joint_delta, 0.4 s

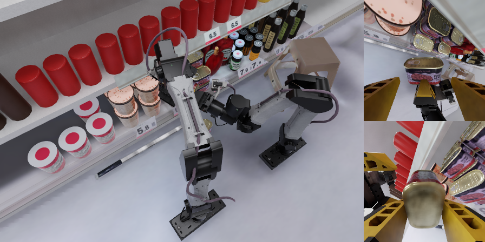R joints 46 91 29 72 21 55, 336 26 325, 90 41 15, 33 -42 -85, 51. L joints -18 97 111 -77 16 -43, 349 67 387, 33 -39 -86, 27 -83 49, 94. Camera -108 379 1060, 43 -30 -86, -57 -82 0

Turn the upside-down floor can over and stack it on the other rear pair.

R502495502508502499486 L499497496500503499501
